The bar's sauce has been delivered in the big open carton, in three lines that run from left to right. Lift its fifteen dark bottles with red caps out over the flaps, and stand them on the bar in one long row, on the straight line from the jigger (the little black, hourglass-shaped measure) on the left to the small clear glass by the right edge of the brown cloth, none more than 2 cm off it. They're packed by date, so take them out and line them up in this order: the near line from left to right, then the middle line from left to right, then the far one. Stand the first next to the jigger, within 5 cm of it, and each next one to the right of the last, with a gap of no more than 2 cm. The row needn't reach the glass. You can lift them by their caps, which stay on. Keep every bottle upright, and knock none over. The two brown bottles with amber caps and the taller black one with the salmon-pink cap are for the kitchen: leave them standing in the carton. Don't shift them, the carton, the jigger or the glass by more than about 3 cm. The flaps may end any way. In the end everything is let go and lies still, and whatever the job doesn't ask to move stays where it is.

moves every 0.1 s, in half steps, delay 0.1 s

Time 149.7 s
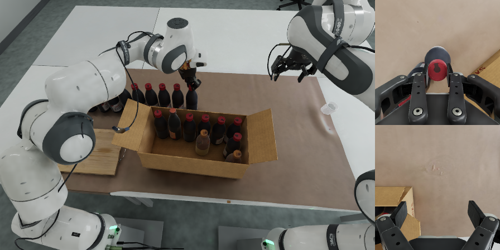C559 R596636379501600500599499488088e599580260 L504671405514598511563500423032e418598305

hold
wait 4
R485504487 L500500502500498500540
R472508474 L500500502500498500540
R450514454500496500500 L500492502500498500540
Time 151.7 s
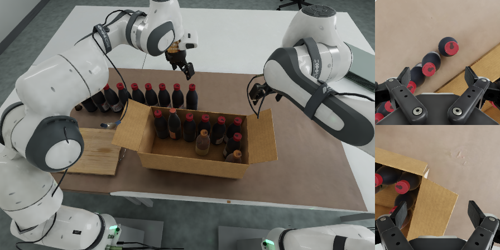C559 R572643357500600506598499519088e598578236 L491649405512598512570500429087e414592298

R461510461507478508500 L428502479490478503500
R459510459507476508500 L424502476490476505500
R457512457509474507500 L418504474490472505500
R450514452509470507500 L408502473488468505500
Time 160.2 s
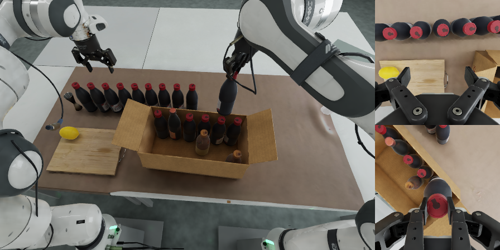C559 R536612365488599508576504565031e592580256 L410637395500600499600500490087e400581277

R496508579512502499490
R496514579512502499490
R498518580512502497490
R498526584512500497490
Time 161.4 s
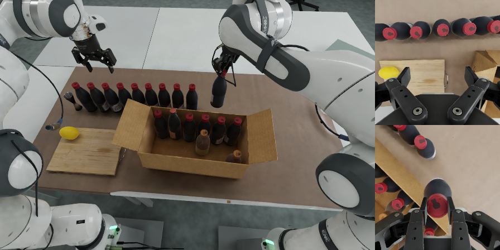C559 R533635391488599508577504563031e588587277 L410637395500600499600500490087e400581277

R496528554512500497490
R494536553512498497490
R492540551512498497490
R490550553512498497490
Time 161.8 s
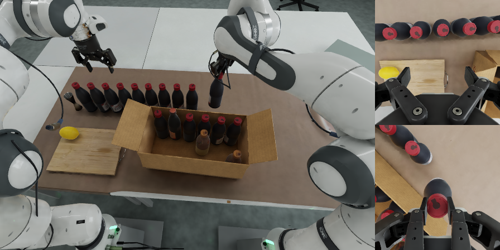C559 R532645397488599509577504563031e587590281 L410637395500600499600500490087e400582277

R493536543512498497490
R487542537510498497490
R482548533512498497490
R478552530512498497490
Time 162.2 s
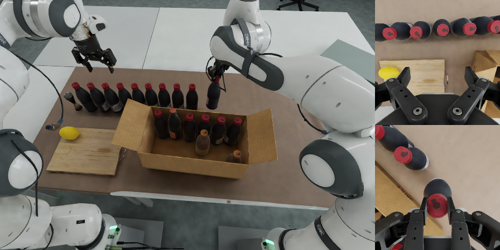C559 R530655402487599508578505563031e586593286 L410637395500600499600500490087e400582277

R482538523512498495490
R477532516512498495490
R477524510512498495490
R475518508512500497490
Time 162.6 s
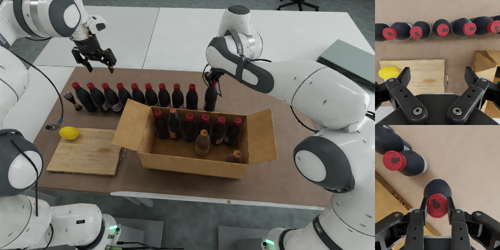C559 R527664404487599508577504564031e584596289 L410637395500600499600500490087e400582277

R478512506512500497490
R482508505512502497490
R484502507512502495490
R486500507512502495490
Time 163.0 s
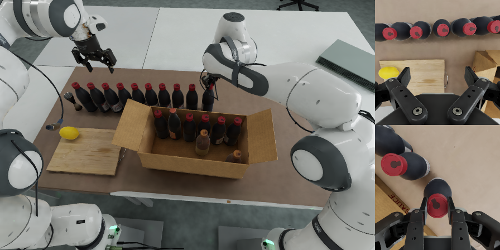C559 R525669404487599508576504565031e584596289 L410637395500600499600500490087e400582277

R484498507512502495490
R484498507512504497490
R484498507510504497490
R488496507510504497490
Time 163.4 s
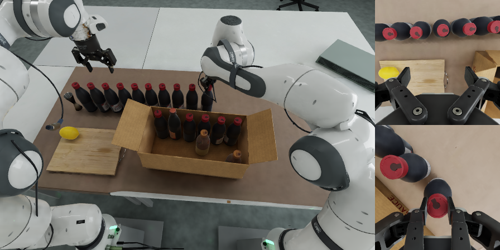C559 R523670404487599509576504564031e583597290 L410637395500600500600500490087e400582277

R490496507510502497490
R490496507510502497490
R490496507510502497490
R490496507510502497490
R490496507510502497490
R492496503508502497490
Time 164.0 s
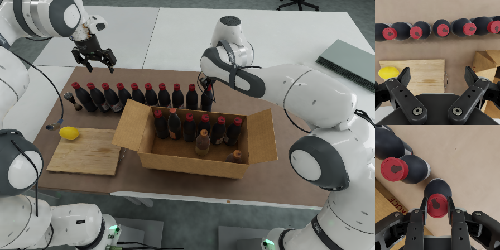C559 R522670405488599511577503564031e583597290 L410637395500600500600500490087e400582277

R498496500506502498490
R504496498
R508496495
R510496495
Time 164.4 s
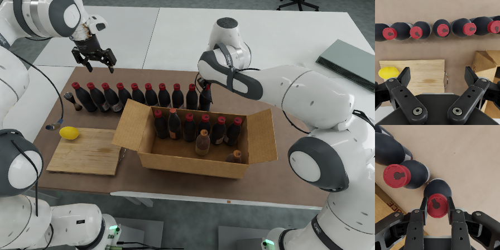C559 R521671405488598513577501564031e582597289 L410637395500600500600500490087e400582277

R510496495
R508494497
R508494497
R506494498
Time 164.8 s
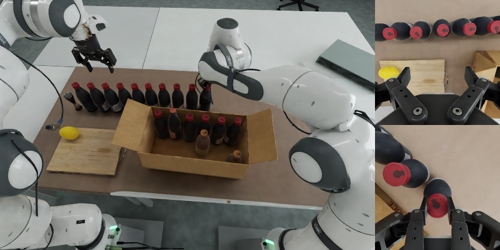C559 R522671405488598513577500564031e583596289 L410637395500600500600500490087e400582277

R504494500
R500496500
R498496500
R498496500
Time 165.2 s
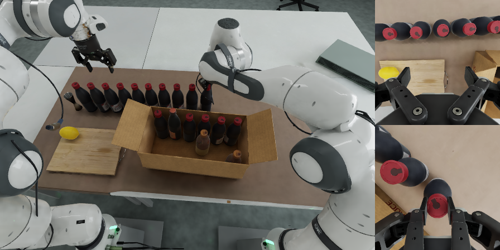C559 R522670405489598514577500563031e583596288 L410637395500600500600500490087e400582277

R498496500
R498496500
R498496500
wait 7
R498498502500500500540
R498498502500500500540
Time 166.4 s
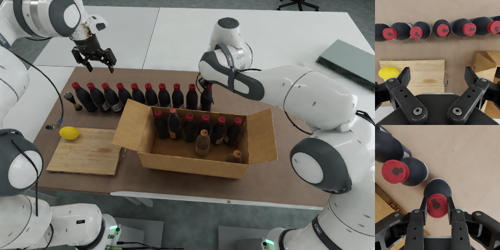C559 R522670405489598513577500563031e583596288 L410637395500600500600500490087e400582277

R498490502500500500540
R500484500498500500540
R495466492498500498533
R489450489498500498520
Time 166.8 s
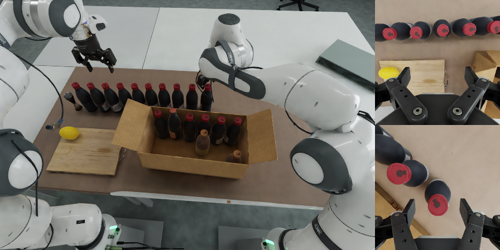C559 R522665405489598514577500564081e582595288 L410637395500600500600500490087e400582277

R458438469500496502507
R430436451502494504500
R415454440502492506500
R413474436503492508500
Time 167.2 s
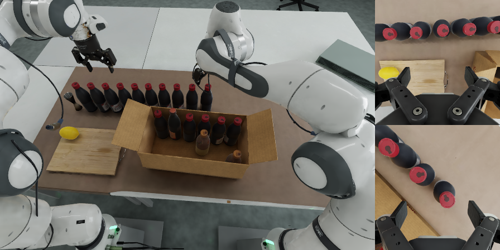C559 R514653400487598516575499566087e581594285 L410637395500600500600500490087e400582277

R419490440503492508500
R447508456500494506500
R447516456503494508500
R440518454505492510500
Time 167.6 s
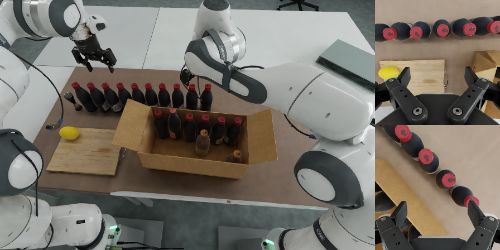C559 R503648393484597518572500570087e580592281 L410637395500600500600500490087e400582277

R430516445505490512500
R442518450503494510500
R442518446503494510500
R438520445505492510500
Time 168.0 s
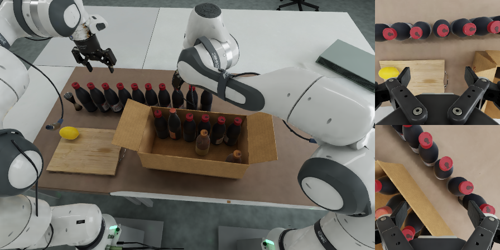C559 R494647387479596520568499573087e579590278 L410637395500600500600500490087e400582277

R427524439505490512500
R442526450503494510500
R442530448503494510500
R440534448503494512500
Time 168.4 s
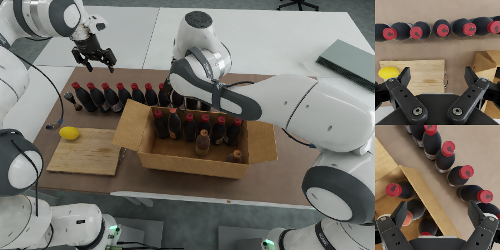C559 R483647380475594522564499577087e578589275 L410637395500600500600500490087e400582277

R430538443505492512500
R446536450503494510500
R448546450501496508500
R448554452503496508500
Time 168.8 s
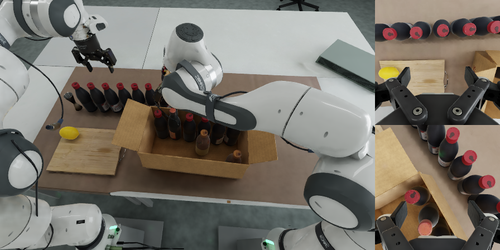C559 R473649374470592524560499580087e577588273 L410637395500600500600500490087e400582277

R444560450503496508500
R455572457502498506500
R470578470
R485576483500500504500
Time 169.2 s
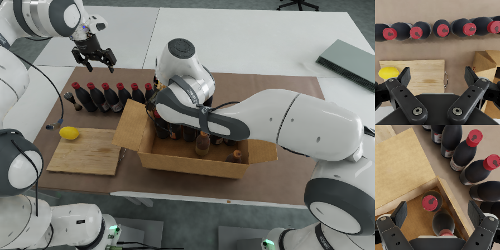C559 R466655367467591524558500582087e576588272 L410637395500600500600500490087e400582277

R489570491
R494564496
R494558498
R494554500
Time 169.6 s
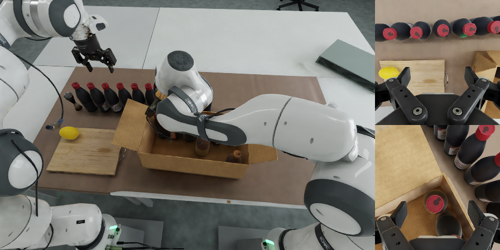C559 R465661366466591524557500582087e576588272 L410637395500600500600500490087e400582277

R494550502
R494550502
R494550502
R494548502
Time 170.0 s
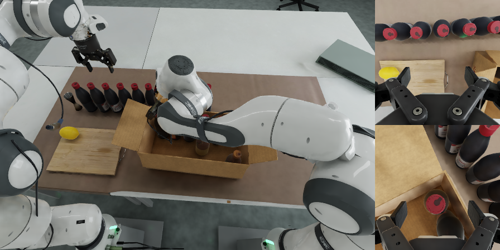C559 R465664366466591524557500582087e576589272 L410637395500600500600500490087e400582277

R494542504
R494536504
R494532504
R494530504
